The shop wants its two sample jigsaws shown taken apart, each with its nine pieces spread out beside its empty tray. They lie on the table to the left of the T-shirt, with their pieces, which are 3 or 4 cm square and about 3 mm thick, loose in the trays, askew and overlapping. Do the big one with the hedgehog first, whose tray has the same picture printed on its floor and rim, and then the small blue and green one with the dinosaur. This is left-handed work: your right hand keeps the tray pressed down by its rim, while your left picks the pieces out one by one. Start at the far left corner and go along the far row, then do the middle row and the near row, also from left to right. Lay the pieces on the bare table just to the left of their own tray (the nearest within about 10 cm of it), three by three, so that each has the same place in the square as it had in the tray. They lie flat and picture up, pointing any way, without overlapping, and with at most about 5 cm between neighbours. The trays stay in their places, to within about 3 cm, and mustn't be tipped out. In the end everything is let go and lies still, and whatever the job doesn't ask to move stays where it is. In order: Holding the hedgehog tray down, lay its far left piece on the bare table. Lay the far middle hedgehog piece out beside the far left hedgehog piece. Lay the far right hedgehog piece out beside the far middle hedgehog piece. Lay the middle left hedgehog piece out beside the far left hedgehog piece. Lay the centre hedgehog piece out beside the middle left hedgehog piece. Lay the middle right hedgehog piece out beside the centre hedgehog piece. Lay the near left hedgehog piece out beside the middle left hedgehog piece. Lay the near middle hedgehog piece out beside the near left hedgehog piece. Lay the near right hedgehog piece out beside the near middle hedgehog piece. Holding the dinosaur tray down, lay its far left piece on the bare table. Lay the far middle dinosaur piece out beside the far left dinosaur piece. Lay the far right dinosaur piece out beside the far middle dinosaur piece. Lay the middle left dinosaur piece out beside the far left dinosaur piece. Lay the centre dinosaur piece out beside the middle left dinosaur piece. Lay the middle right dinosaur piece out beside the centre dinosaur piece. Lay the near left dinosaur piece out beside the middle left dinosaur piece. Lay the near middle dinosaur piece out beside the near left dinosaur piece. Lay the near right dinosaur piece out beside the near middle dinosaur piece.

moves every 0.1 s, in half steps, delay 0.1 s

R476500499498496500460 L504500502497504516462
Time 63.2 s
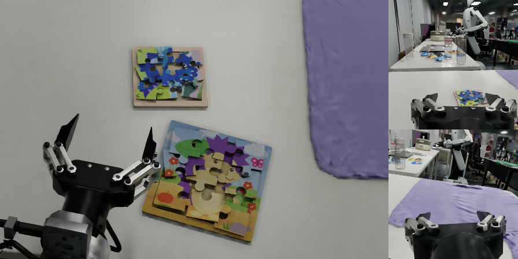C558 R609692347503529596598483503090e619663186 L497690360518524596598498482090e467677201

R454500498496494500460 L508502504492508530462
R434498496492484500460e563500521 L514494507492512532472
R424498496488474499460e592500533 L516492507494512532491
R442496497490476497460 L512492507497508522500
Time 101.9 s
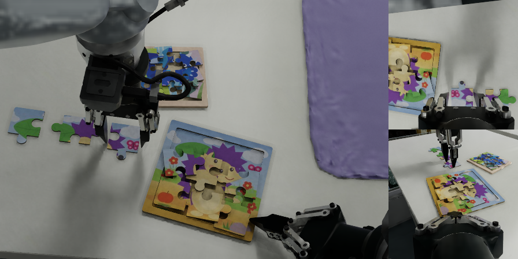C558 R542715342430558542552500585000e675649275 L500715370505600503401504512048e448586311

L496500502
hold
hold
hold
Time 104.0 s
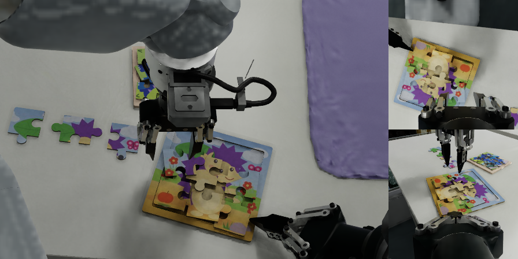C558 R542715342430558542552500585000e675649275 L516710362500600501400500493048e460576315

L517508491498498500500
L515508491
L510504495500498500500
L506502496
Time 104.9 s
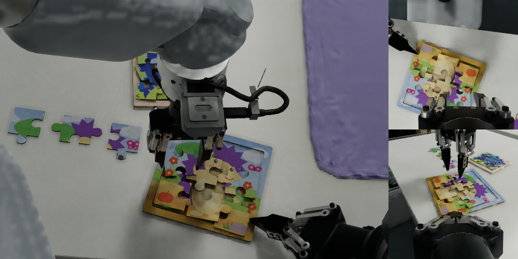C558 R542715342430558542552500585000e675649275 L519711360499600500400499491048e462577317

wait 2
L502510500
L502518498
L502518500
L498514502
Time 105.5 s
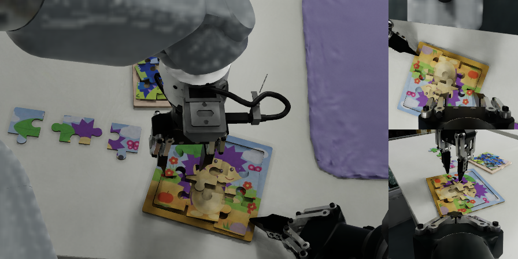C558 R542715342430558542552500585000e675649275 L520713359500600500400500491048e463578317

L496508504
L496506502
L496504502500500502494
L496504502500500502494e494512502
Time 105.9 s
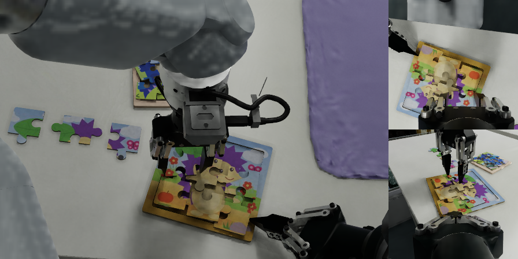C558 R542715342430558542552500585000e675649275 L520714359500600500400500491047e463579318

L496502502500500502488e490512499
L496502500498500500488
L494502500500500500488
L496500500500500500488
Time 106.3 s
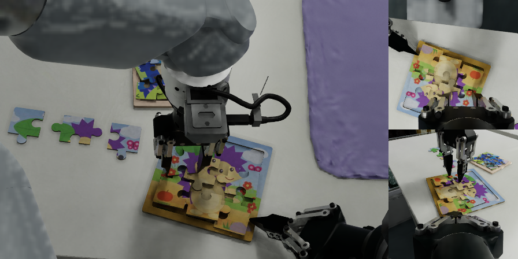C558 R542715342430558542552500585000e675649275 L520714360499600500400499492040e462580318

L496496500500500502494
L496490500500500502494
L498482500500500500494
L500474500500500500504
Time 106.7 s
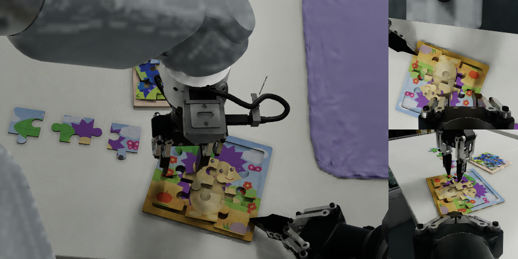C558 R542715342430558542552500585000e675649275 L520714359499600500400499491040e462580318

L502480504
L504488504
L504494502
L504494502
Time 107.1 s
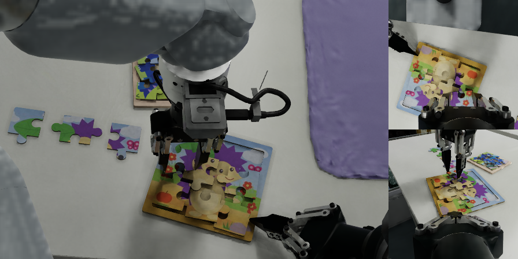C558 R542715342430558542552500585000e675649275 L519711359499600500400499491040e461578317

L504494502
L504494502
L504494502
L502496502
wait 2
